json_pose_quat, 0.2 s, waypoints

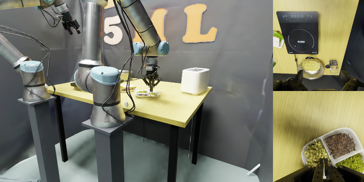R 454 -284 45, 0 0 -100, -24 97 0, 5. L 381 361 424, 49 -2 -87, -1 100 -3, 88. Camera -479 -763 311, 81 52 -25, 54 -84 0
{"right": {"position": [0.454, -0.284, 0.045], "rotation": [0.002, -0.120, 0.993, -0.001], "gripper": 0.005}, "left": {"position": [0.381, 0.361, 0.424], "rotation": [0.251, -0.007, 0.968, -0.012], "gripper": 0.088}}

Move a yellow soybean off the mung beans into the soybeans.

{"right": {"position": [0.453, -0.288, 0.043], "rotation": [0.002, -0.121, 0.993, 0.000], "gripper": 0.000}}
